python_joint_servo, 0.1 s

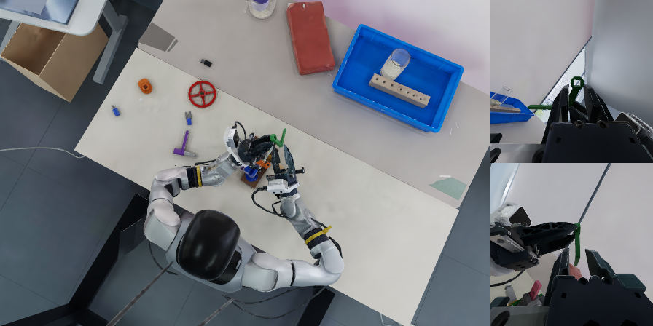R joints -38 -65 56 -22 25 -21 -33, 318 -54 249, 74 57 35, 39 -80 46, 24. L joints -41 26 -56 0 -92 -38 -26, 326 -21 275, 52 -54 67, -84 -14 53, 20. Camera 49 -72 1468, 16 7 -98, 40 -91 0
right.servo_j([-0.672, -1.143, 0.985, -0.379, 0.430, -0.372, -0.573])
right.gripper.move(0.024)
left.servo_j([-0.716, 0.458, -0.969, 0.008, -1.614, -0.670, -0.462])
left.gripper.move(0.020)

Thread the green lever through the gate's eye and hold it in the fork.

right.servo_j([-0.698, -1.108, 0.988, -0.329, 0.448, -0.361, -0.548])
left.gripper.move(0.000)
